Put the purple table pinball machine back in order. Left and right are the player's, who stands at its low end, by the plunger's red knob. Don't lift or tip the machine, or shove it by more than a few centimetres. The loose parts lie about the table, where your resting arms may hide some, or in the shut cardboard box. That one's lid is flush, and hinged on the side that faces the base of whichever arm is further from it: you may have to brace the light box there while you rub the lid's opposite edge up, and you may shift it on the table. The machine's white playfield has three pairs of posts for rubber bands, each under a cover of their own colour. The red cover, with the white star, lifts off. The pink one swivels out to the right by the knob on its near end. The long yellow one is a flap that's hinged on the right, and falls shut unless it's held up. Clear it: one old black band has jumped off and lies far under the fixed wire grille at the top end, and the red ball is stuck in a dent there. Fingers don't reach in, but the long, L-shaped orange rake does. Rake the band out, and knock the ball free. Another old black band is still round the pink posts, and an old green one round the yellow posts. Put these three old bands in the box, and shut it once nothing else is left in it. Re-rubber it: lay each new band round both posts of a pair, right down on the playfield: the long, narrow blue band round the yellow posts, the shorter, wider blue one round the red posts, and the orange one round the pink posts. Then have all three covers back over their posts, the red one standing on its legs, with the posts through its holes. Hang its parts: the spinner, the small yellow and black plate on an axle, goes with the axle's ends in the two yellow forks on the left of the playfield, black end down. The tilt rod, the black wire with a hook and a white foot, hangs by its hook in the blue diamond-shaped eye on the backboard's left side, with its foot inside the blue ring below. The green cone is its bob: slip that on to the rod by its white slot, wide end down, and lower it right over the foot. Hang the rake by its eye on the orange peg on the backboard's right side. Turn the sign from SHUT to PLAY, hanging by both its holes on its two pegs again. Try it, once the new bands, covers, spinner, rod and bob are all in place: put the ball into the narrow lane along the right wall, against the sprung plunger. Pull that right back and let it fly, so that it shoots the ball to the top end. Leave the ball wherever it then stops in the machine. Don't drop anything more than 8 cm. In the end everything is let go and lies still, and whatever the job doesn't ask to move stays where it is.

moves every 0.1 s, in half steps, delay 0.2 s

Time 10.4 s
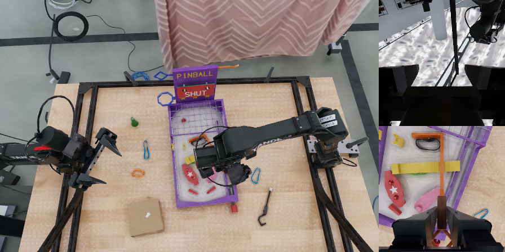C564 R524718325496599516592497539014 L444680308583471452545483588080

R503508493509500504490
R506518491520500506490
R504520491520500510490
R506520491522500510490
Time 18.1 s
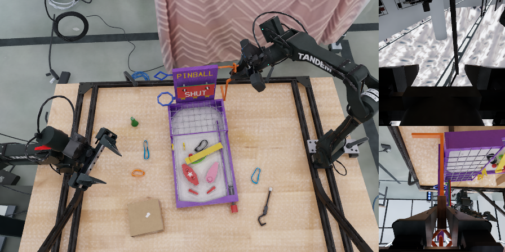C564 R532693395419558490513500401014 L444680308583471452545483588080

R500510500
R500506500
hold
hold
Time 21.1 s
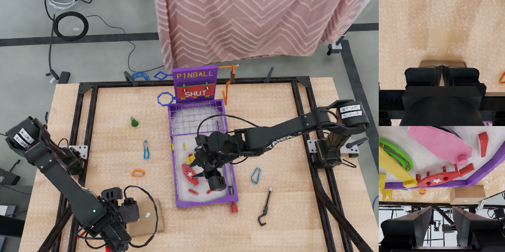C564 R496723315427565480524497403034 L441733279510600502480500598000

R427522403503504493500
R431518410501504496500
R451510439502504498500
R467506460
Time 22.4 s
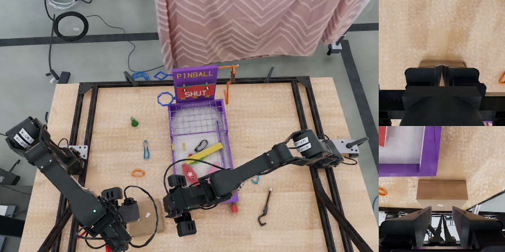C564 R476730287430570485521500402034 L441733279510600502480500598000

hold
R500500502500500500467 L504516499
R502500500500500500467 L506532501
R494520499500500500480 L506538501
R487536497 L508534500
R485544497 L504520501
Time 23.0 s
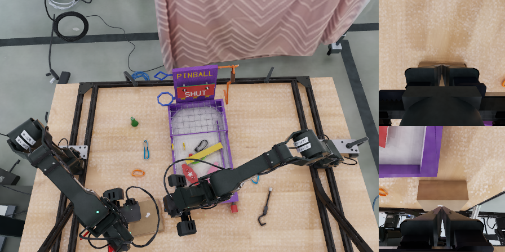C564 R476731287430570485520500402000 L442737279510600503479499598000

R487542497 L500508500
R491522498
R498508498
hold
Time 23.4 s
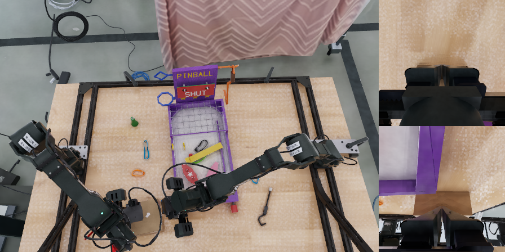C564 R474739286430570485520500402000 L442740280510600503479499598000

hold
R492500502502502498500 L505498503
R488500500 L507498505
R490500502 L512498508498500498500
R496502503 L514496507
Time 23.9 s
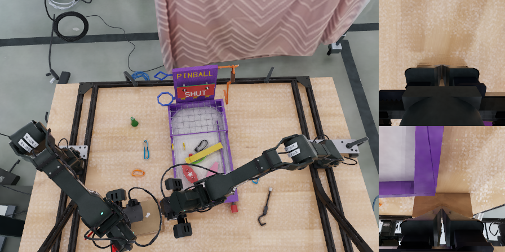C564 R473739286430570485520500402000 L443740280510600503479499598000

L514496509500502500500
L514496509
L513488505
L511480504
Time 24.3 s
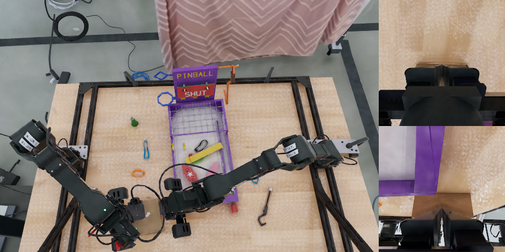C564 R472740286431571486520500402000 L443740281507600501481500598000

L513472503
L515468503
L515462503
L517458503
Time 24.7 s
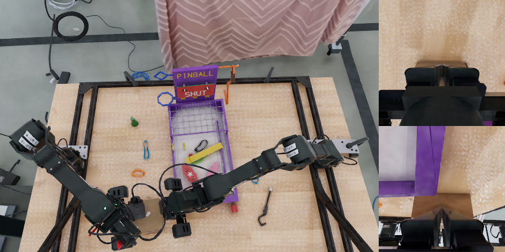C564 R472740286432572486520500402000 L443738281506600501482500598000

L524452505
L526448507
L535448509
L541450510
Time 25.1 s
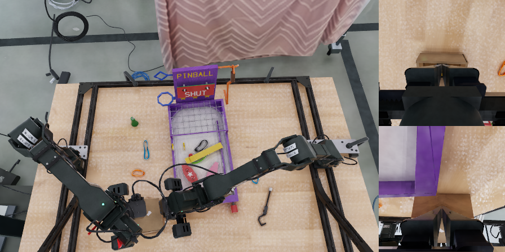C564 R472740286432572486520500402000 L446729282507600501481500598000

R513490503 L551452512
R530484506 L558454513
R562464514 L573464516
R588448519 L581472516
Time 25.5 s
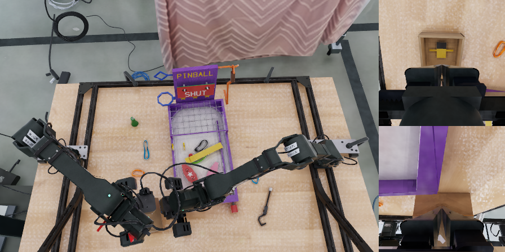C564 R473738287431571486520500402000 L456719284510600502480500598000

R603442526 L583486518
R608444531500502500500 L585496517
R610452541500504498500 L566504513
R610460551500508498500 L545506509
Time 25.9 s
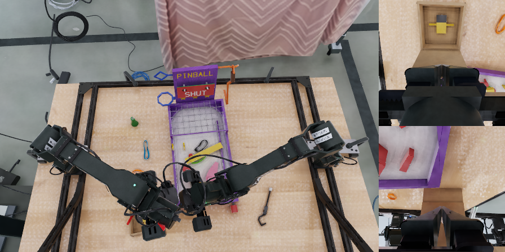C564 R490727291430570486520500402000 L472715287509600502480500598000

R609464555500508500500 L519502502
R609464553500508500500 L506500501
R609462553500508500500
R609464555500508498500
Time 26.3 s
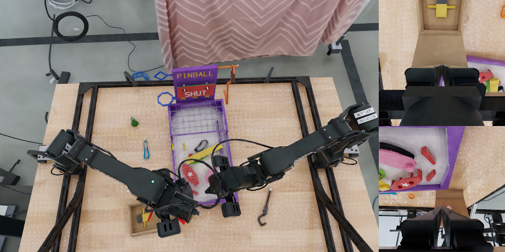C564 R512718301430570489515500401000 L480716289509600502480500598000

R609464555502508498500
R609464555502508498500
R609464555500508500500
R611464555500508500500
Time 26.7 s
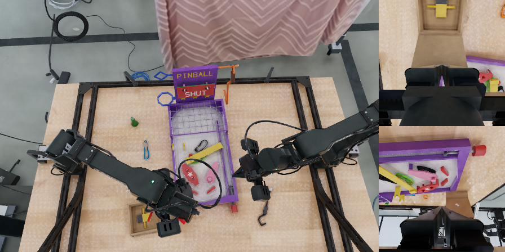C564 R534709312430571493510500400000 L480716289509600502480500598000

R611462553500506500500
R609462555500508498500
R600466549500506498500
R591468545500506500500
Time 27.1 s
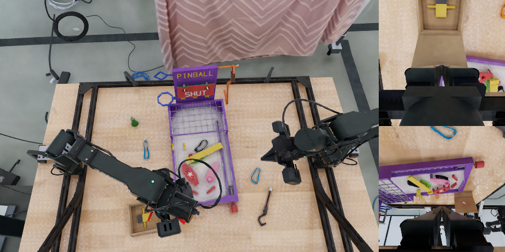C564 R556701323429570497504500400000 L480716289509600502480500598000

R563478530
R540486518
R518496507
R507498503
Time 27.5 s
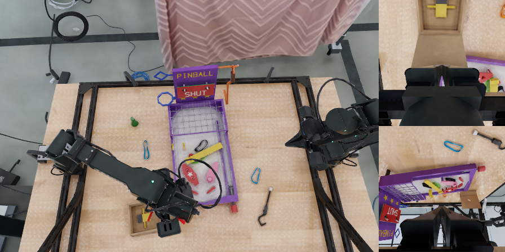C564 R571694331428569499500499400000 L480716289509600502480500598000

hold
hold
hold
hold
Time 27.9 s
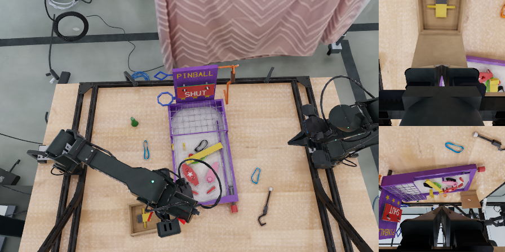C564 R573694331428569499501499400000 L480716289509600502480500598000

L481500496500502498526
L463500491500504498526
L459504488500528498519
L465502489498550498500
L480502490495576497500
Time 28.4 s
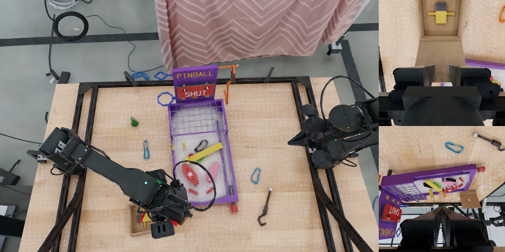C564 R573694331428569499501499400000 L475716288510599501484500599024

L490502490495592497500
L494504491495602495500
L492504491495604495500
L492506489495602495500
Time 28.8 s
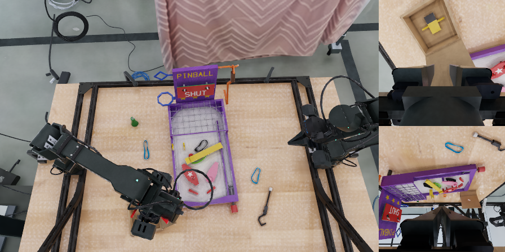C564 R573694331428569499501499400000 L472716286510599492538504593025

L491506487497604495500
L487512484497604495500
L485516485497604495500
L484518483497604495500
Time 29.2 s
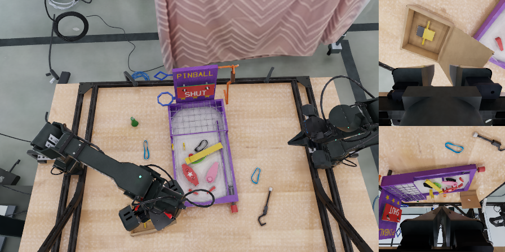C564 R573694331428569499501499400000 L471717283503598482590505544025

L484520483497604495500
L480522480495604497500
L477524476494604499500
L472530473491602504500
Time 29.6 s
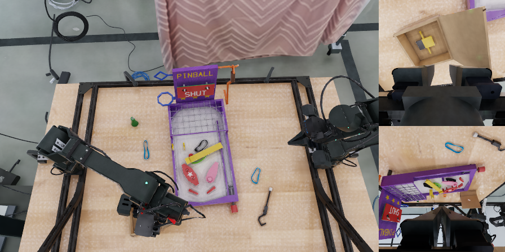C564 R573694331428569499501499400000 L467721279492598480596503473025

L470536471491602508500
L470536471492592510500
L470534473492586510500
L478524482495560507500
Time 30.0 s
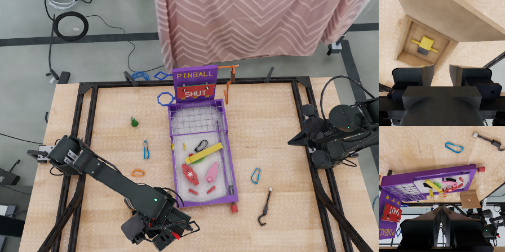C564 R573694331428569499501499400000 L462727274476596485555501416025

L487516488497538505500
L495506495498516502500
L500502500498506500500
hold
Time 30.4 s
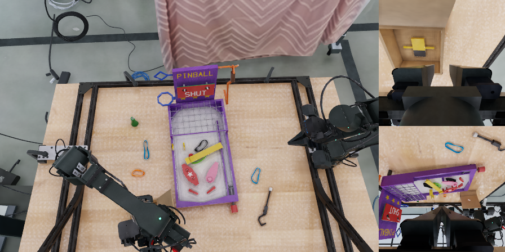C564 R573694331428569499501499400000 L457732270467594492520499402025

hold
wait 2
L493514497
L489526496
L485538497
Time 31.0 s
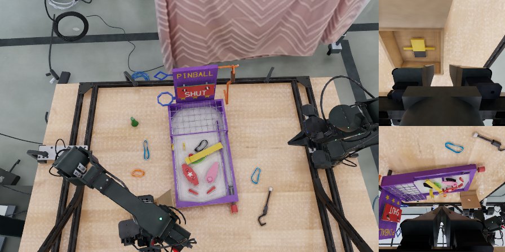C564 R573694331428569499501499400000 L458732270466594492518499402025

L485544495
L489536496
L493524497
L496512501
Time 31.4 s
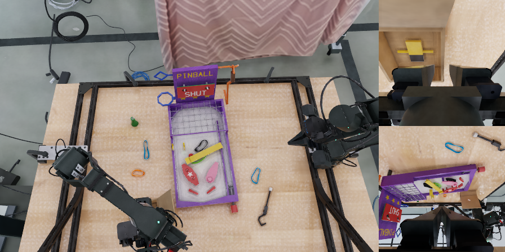C564 R573694331428569499501499400000 L455739270466594492518499402025

L500504500
hold
hold
hold
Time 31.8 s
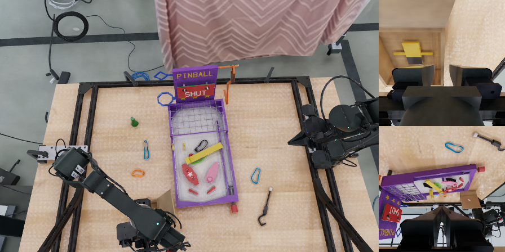C564 R573694331428569499501499400000 L454742269467594492518498402025

hold
L500500500500498500475
L500500500500498500475
L498500502500500500487
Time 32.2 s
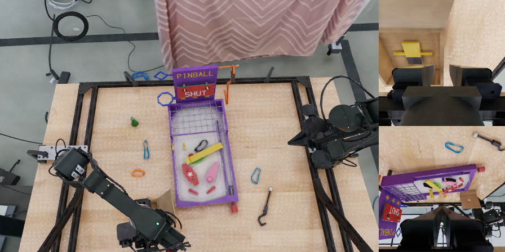C564 R573694331428569499501499400000 L454742269467594492518498402019

hold
hold
hold
hold
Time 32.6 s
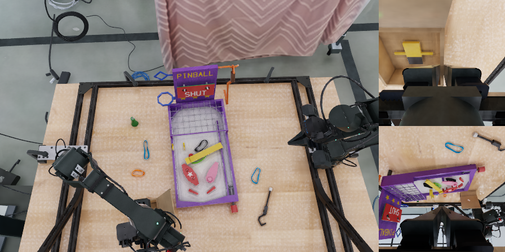C564 R573694331428569499501499400000 L454742269467594492519499402004

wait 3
L500486500
L500472500
L506464501504488497496
L509462502505478495496
L516476507508462490496
L520490508510450488496
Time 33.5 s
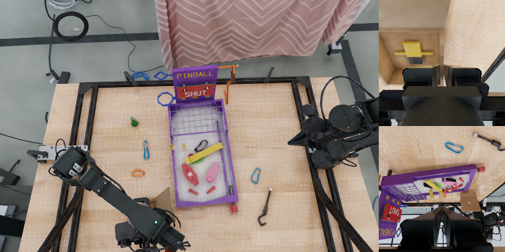C564 R573694331428569499501499400000 L454737269468594492523500403004

L523498512512444487496
L524496509512442487496
L525494511511442485496
L523496512511442485496
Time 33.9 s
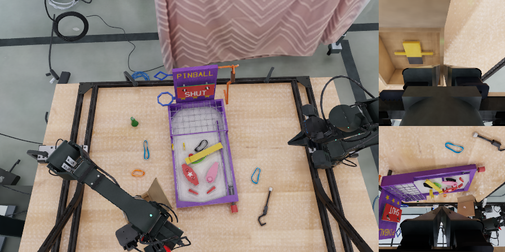C564 R573694331428569499501499400000 L458735271479597490554504416004

L525496511511442485496
L524496509512442487496
L525496511512442487496
L523496512512442487496
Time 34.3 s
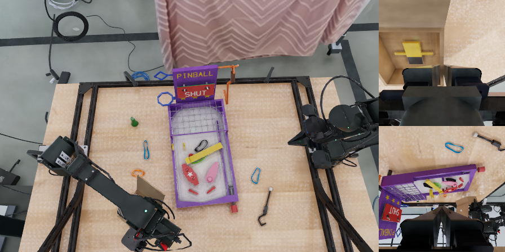C564 R573694331428569499501499400000 L463734274491599493583504445005

L525496513513442485496
L525494511513444485496
L525494511511444485496
L523494512511444485496
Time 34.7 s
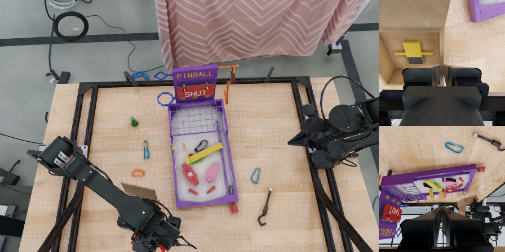C564 R573694331428569499501499400000 L467734276502600502598498482005

L518496511510456490496
L512496508507470493496
L507498505504486497496
hold
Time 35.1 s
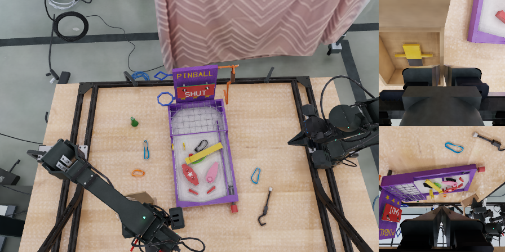C564 R573694331428569499501499400000 L471733279509599512598490515005

hold
hold
hold
L485502495492500500496
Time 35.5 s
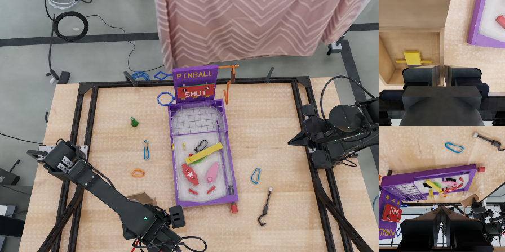C564 R573694331428569499501499400000 L472733279508599513598489519005

L467504490484500499496
L442510485472498502496
L426512478464498501496
L420514479460498502496
L420514479460498502496
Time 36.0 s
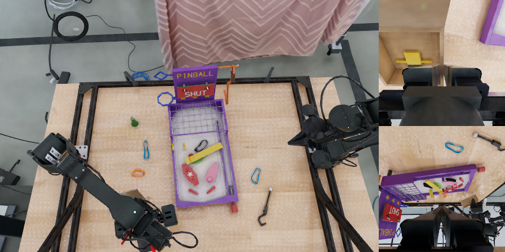C564 R573694331428569499501499400000 L466733278509600503598491520005

L427512480464498501496
L435510483469496500496
L459520488480498500496
L476530493488500500496
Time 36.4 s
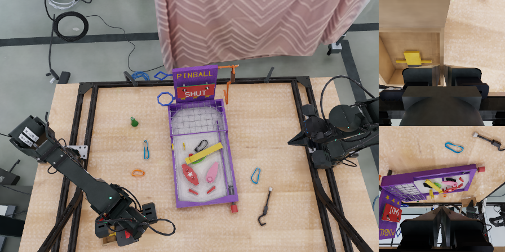C564 R573694331428569499501499400000 L448736273508596474597498524005

L491528498
L498524498
L500512500
L500504500
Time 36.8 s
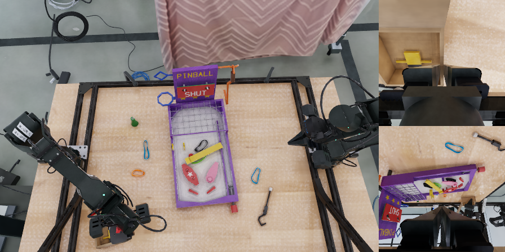C564 R573694331428569499501499400000 L444741272509594467597500525005

hold
hold
L500502500500500500522
L498502500500500500522
L498502502500500502517
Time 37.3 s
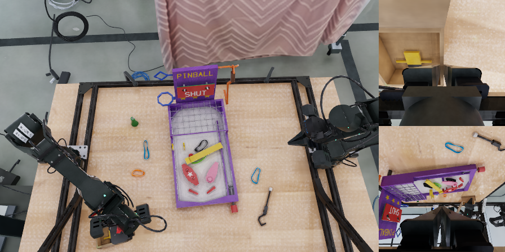C564 R573694331428569499501499400000 L444742272509594466597500525006

hold
hold
hold
hold
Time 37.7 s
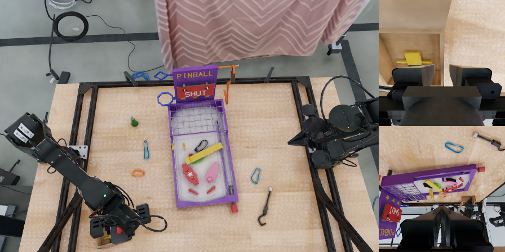C564 R573694331428569499501499400000 L444742272508594466597500525025

L497482507
L495464513
L486450519
L476446521
L451474512
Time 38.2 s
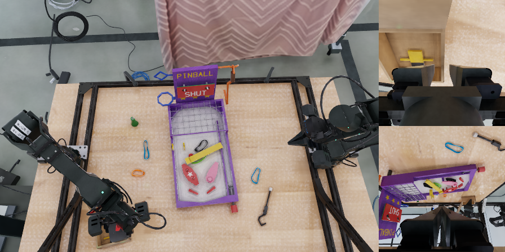C564 R573694331428569499501499400000 L443737274508594467597500525025

L431504504
L439516500
L457512501
L480506500
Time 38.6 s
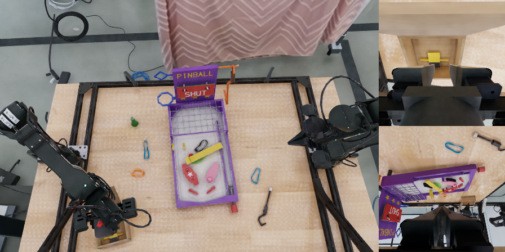C564 R573694331428569499501499400000 L433734276508594466597501525025

L494502499
hold
hold
hold
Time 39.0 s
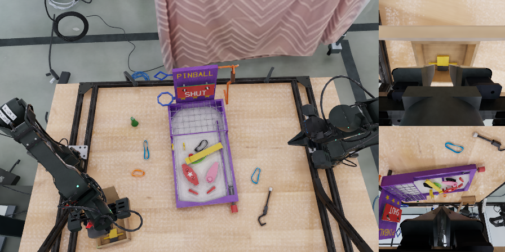C564 R573694331428569499501499400000 L429735276508594467597500525025

L501514496500500500517
L504528491500498500517
L506546489500498500510
L507552484
L504542489
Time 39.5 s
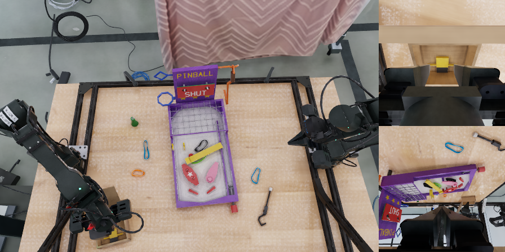C564 R573694331428569499501499400000 L430738275509594466597500525041

L502526491
L502512498
L500506500
hold
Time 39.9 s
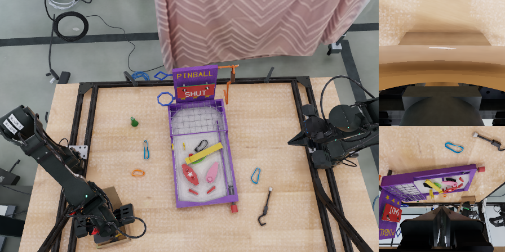C564 R573694331428569499501499400000 L431745272509594466597500525041

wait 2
L498502502500500502494
L500502502500500502494
L500500500500500500489
L498502500500500500489
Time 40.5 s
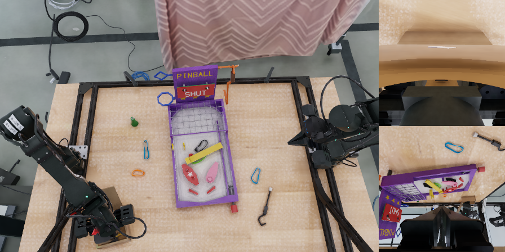C564 R573694331428569499501499400000 L431745272509594466597500526039

L498502500500500502489
L498502502502500502489
L500500502500500500489
L500500502500500500489
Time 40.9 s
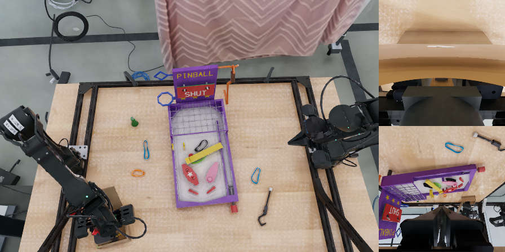C564 R573694331428569499501499400000 L431745272509593466597500525027

L500502502500500500494
L498500500500500500494
L498500500500500500494
L500502502502500500504
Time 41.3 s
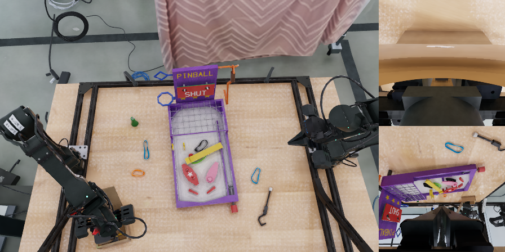C564 R573694331428569499501499400000 L431745272509593465597500525025

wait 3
L500480500
L500462500
L500442500
L504430497
L509440504498490500500
